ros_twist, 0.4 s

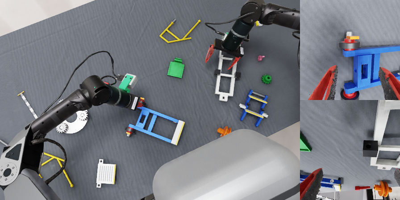R 412 -329 93, -26 38 -89, -68 -73 -11, 89. L 409 42 104, -12 -39 -91, -71 -61 36, 48. Camera 217 68 923, 21 -10 -97, -44 -90 0

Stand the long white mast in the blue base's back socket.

right_twist: {linear: {x: 0.002, y: -0.059, z: -0.006}, angular: {x: -0.14, y: 0.07, z: 0.10}}
right_gripper: {position: 0.090}
left_twist: {linear: {x: -0.003, y: 0.018, z: 0.002}, angular: {x: -0.09, y: 0.14, z: -0.01}}
left_gripper: {position: 0.048}
